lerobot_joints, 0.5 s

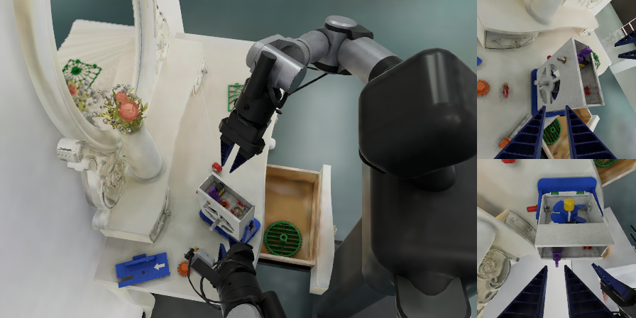R joints -41 -63 16 -128 -78 82 91, 372 -125 263, 28 39 -88, -85 53 -4, 26. L joints -78 82 -98 -126 1 1 -28, 353 51 203, 35 -77 -53, -50 -63 59, 30. Camera 280 334 1124, 7 -49 -87, -99 -14 0
{"right_j1.pos": -41.5, "right_j2.pos": -62.5, "right_j3.pos": 16.0, "right_j4.pos": -128.2, "right_j5.pos": -78.2, "right_j6.pos": 81.8, "right_j7.pos": 90.8, "right_grip.pos": 25, "left_j1.pos": -78.4, "left_j2.pos": 82.3, "left_j3.pos": -97.9, "left_j4.pos": -125.9, "left_j5.pos": 0.8, "left_j6.pos": 1.4, "left_j7.pos": -28.5, "left_grip.pos": 29}

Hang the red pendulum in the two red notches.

{"right_j1.pos": -41.4, "right_j2.pos": -62.9, "right_j3.pos": 14.5, "right_j4.pos": -128.9, "right_j5.pos": -79.4, "right_j6.pos": 82.7, "right_j7.pos": 91.0, "right_grip.pos": 25, "left_j1.pos": -98.8, "left_j2.pos": 66.1, "left_j3.pos": -118.2, "left_j4.pos": -126.0, "left_j5.pos": 12.4, "left_j6.pos": 25.5, "left_j7.pos": -22.5, "left_grip.pos": 28}
